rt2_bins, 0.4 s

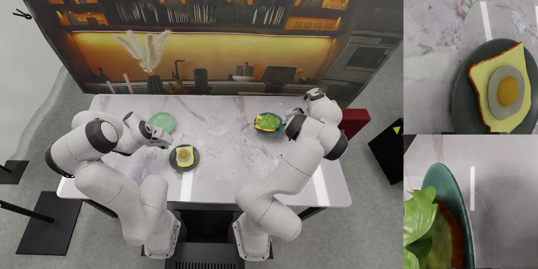R 569 -464 83, 1 80 -60, -1 -60 -80, 3. L 393 241 97, -14 -51 -85, -22 -82 53, 17. Camera -199 -8 1183, 53 3 -85, 2 -100 -2

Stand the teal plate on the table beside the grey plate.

0 102 162 130 130 128 137 255 128 128 128 128 128 128 196
